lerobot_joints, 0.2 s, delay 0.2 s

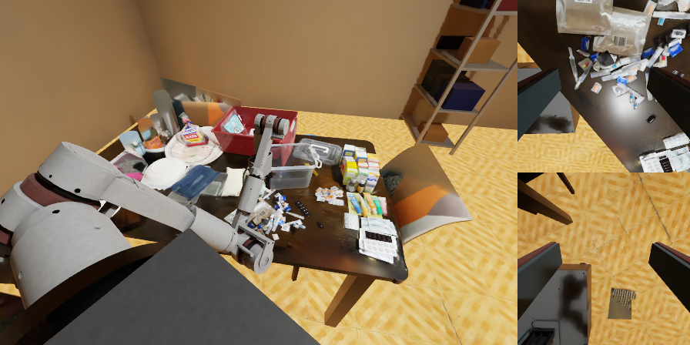R joints 112 -72 -80 -117 23 125 1, 447 -400 165, 27 3 -96, 1 -100 -3, 78. L joints -118 -108 84 -107 26 132 -74, 532 401 185, 1 1 -100, 100 -2 1, 78. Torso joints 631. Base. Head 40 41. Camera 100 34 806, 56 49 -67, 64 -77 -2
{"right_j1.pos": 112.4, "right_j2.pos": -72.0, "right_j3.pos": -80.5, "right_j4.pos": -117.0, "right_j5.pos": 22.5, "right_j6.pos": 125.2, "right_j7.pos": 1.2, "right_grip.pos": 100, "left_j1.pos": -118.4, "left_j2.pos": -108.0, "left_j3.pos": 84.0, "left_j4.pos": -106.9, "left_j5.pos": 26.1, "left_j6.pos": 131.5, "left_j7.pos": -73.9, "left_grip.pos": 100, "t1.pos": 631.2, "forward.pos": 0.0, "left.pos": 0.0, "turn_left.pos": 0.0, "pan.pos": 40.1, "tilt.pos": 41.3}

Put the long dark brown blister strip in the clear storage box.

{"right_j1.pos": 112.4, "right_j2.pos": -72.0, "right_j3.pos": -80.5, "right_j4.pos": -117.0, "right_j5.pos": 22.5, "right_j6.pos": 125.2, "right_j7.pos": 1.2, "right_grip.pos": 100, "left_j1.pos": -118.4, "left_j2.pos": -108.0, "left_j3.pos": 84.0, "left_j4.pos": -106.9, "left_j5.pos": 26.1, "left_j6.pos": 131.5, "left_j7.pos": -73.9, "left_grip.pos": 100, "t1.pos": 631.2, "forward.pos": 19.3, "left.pos": -3.8, "turn_left.pos": -2.1, "pan.pos": 40.0, "tilt.pos": 41.3}
